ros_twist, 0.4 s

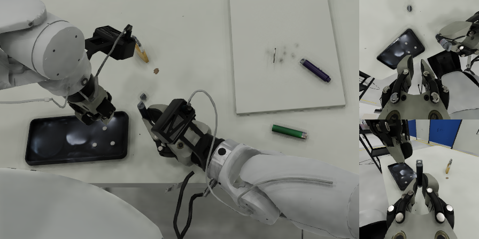R 396 27 80, 47 88 -1, 88 -47 0, 11. L 383 101 113, 6 -3 -100, -47 -88 0, 18. Camera 3 -215 860, 44 21 -87, 12 -98 -17

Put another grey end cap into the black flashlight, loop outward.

right_twist: {linear: {x: 0.045, y: -0.130, z: 0.009}, angular: {x: -0.37, y: 0.23, z: -0.06}}
right_gripper: {position: 0.000}
left_twist: {linear: {x: -0.010, y: 0.046, z: -0.047}, angular: {x: -0.04, y: -0.09, z: 0.00}}
left_gripper: {position: 0.018}
